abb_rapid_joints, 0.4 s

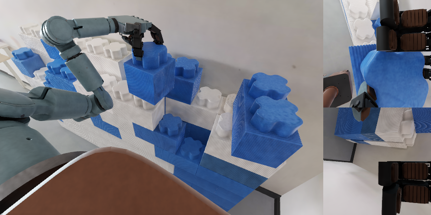R joints 148 -36 -49 100 -90 -102 -47, 385 -329 975, 50 5 -87, -87 9 -49, 144, tips -80 -43 124, -125 -203 92, -100 -217 87, -14 -81 61, 5 -92 52. L joints -131 -71 -138 127 -50 -106 -156, 467 420 1226, -8 -6 -99, 97 22 -9, 94, tips -69 63 113, -98 173 112, -74 186 108, -12 82 61, 8 91 53. Torso joints 194. Base. Head 36 45. Camera 48 33 1490, 57 43 -70, 59 -81 -1
T_ROB_R: MoveAbsJ [148.4,-35.6,-48.7,100.3,-89.8,-101.7,-46.7], vmax, fine, tool0;
T_ROB_R: g_MoveTo 144.5;
T_ROB_R: Set_thumb [-79.5,-42.6,123.9];
T_ROB_R: Set_index [-125.1,-203.4,92.0];
T_ROB_R: Set_middle [-100.2,-216.6,86.6];
T_ROB_R: Set_ring [-14.1,-81.3,61.2];
T_ROB_R: Set_little [5.4,-91.6,52.4];
T_ROB_L: MoveAbsJ [-131.1,-71.2,-137.9,127.0,-49.7,-106.5,-156.0], vmax, fine, tool0;
T_ROB_L: g_MoveTo 93.8;
T_ROB_L: Set_thumb [-68.8,63.1,113.2];
T_ROB_L: Set_index [-97.8,172.7,111.5];
T_ROB_L: Set_middle [-74.1,185.9,108.2];
T_ROB_L: Set_ring [-12.1,82.2,60.8];
T_ROB_L: Set_little [8.4,91.5,52.6];
Set_torso [193.7];
Set_base [0.0,0.0,0.0];
Set_head [35.9,45.0];

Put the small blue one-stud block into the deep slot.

T_ROB_R: g_MoveTo 144.7;
T_ROB_R: Set_index [-124.9,-203.1,92.4];
T_ROB_R: Set_middle [-100.1,-216.4,86.9];
T_ROB_R: Set_ring [-14.1,-81.5,61.6];
T_ROB_R: Set_little [5.4,-91.7,52.7];
T_ROB_L: MoveAbsJ [-130.2,-72.7,-136.5,127.3,-47.7,-104.6,-155.9], vmax, fine, tool0;
T_ROB_L: g_MoveTo 65.4;
T_ROB_L: Set_thumb [-69.3,62.9,113.4];
T_ROB_L: Set_index [-98.2,173.4,111.3];
T_ROB_L: Set_middle [-74.0,185.8,108.2];
T_ROB_L: Set_ring [-12.1,82.3,61.0];
T_ROB_L: Set_little [8.4,91.6,52.8];
Set_head [35.8,44.9];
